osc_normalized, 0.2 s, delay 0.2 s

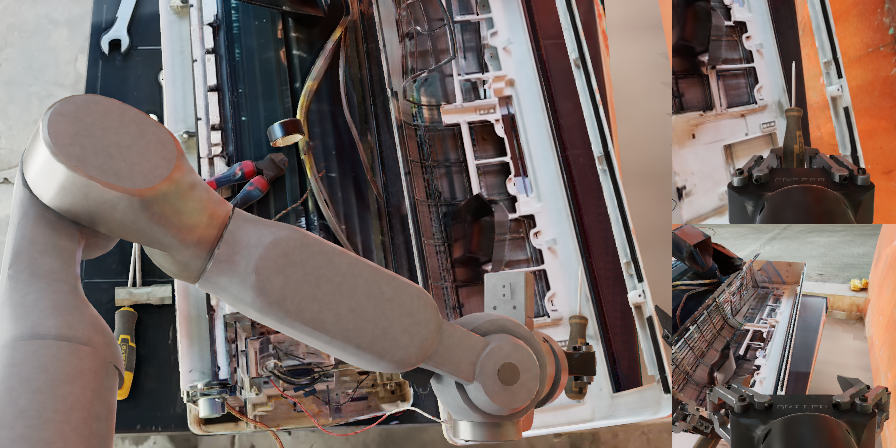R 304 -338 221, 80 22 -56, 27 -96 0, 102. L 254 -231 113, 18 -51 -84, -11 -86 50, 26. Camera 92 46 1063, 33 0 -94, -1 -100 0

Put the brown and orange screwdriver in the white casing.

[0.000, 0.000, 0.000, 0.000, 0.000, 0.000, -1.00, -0.008, 0.002, -0.110, 0.001, 0.009, 0.006, 0.76]
